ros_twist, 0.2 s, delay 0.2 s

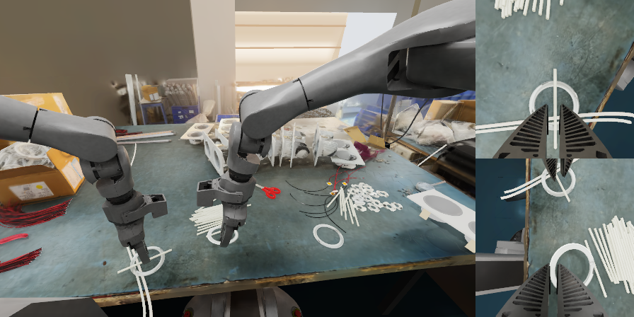R 136 63 86, -2 19 -98, 100 8 0, 13. L 125 305 30, 0 0 -100, -85 -52 0, 21. Base. Camera -236 23 587, 86 -1 -50, -1 -100 0

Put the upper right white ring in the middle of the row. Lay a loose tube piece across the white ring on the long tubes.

right_twist: {linear: {x: -0.053, y: 0.088, z: -0.017}, angular: {x: 0.02, y: -0.03, z: 0.68}}
right_gripper: {position: 0.000}
left_twist: {linear: {x: 0.001, y: -0.002, z: 0.000}, angular: {x: -0.01, y: -0.01, z: -0.01}}
left_gripper: {position: 0.023}
cmd_vel: {linear: {x: 0.000, y: 0.000}, angular: {z: 0.00}}
